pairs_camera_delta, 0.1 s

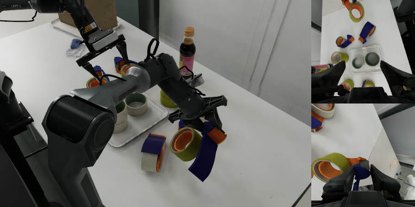R 146 60 726, 62 64 45, 74 -30 -60, 40. L -136 -107 863, 44 81 38, -81 54 -23, 99. Camera 749, 0 -73 -69

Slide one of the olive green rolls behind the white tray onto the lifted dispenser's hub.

R: position x=+56 y=+54 z=-13 rotation rx=-26.8 ry=-2.0 rz=-9.9 grip=-40 | L: position x=-4 y=+0 z=+0 rotation rx=-0.4 ry=+0.0 rz=-0.2 grip=+1
